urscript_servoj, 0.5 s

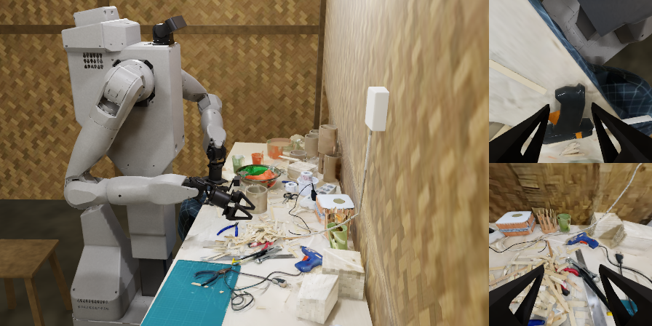R joints 30 -4 -3 125 -3 -27 -1, 449 -260 150, 93 -3 -37, -2 -100 4, 89. L joints 35 53 -87 -124 -37 32 71, 255 109 29, -6 -5 -100, -74 67 1, 67. Camera 582 -1752 883, -10 93 -34, 99 10 0
servoj([0.5294, -0.0684, -0.0608, 2.1823, -0.0574, -0.4702, -0.0088]) # right
rq_move(2) # right
servoj([0.6194, 0.9298, -1.5222, -2.1614, -0.6409, 0.5615, 1.2306]) # left
rq_move(65) # left

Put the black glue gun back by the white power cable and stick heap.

rq_move(3) # right
servoj([0.6095, 0.9218, -1.5276, -2.1431, -0.6449, 0.5571, 1.2167]) # left
rq_move(182) # left
